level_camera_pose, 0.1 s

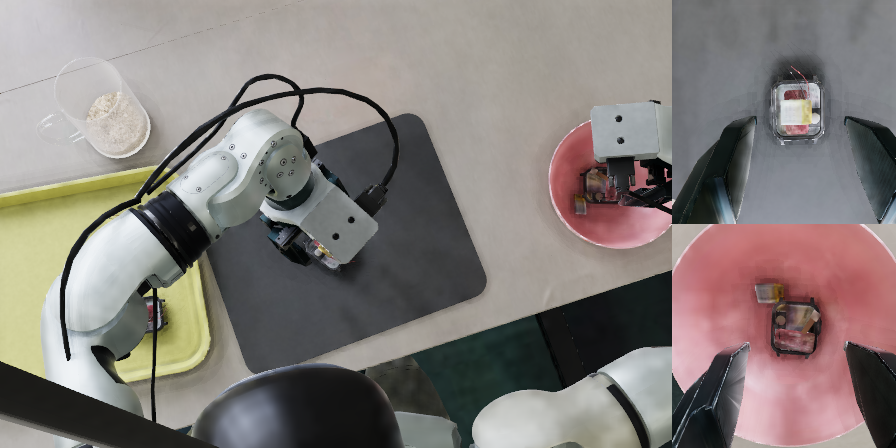R 284 883 220, -31 95 -8, 0 8 100, 53. L -12 906 159, 30 91 -28, -66 -2 -75, 52. Camera 946, 0 98 19, 100 0 0
R571721305469595492500508600053 L497726290530591472434498425052

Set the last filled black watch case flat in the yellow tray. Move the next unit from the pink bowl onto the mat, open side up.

R570726305469595493503508600051 L498730289530591473435499424052
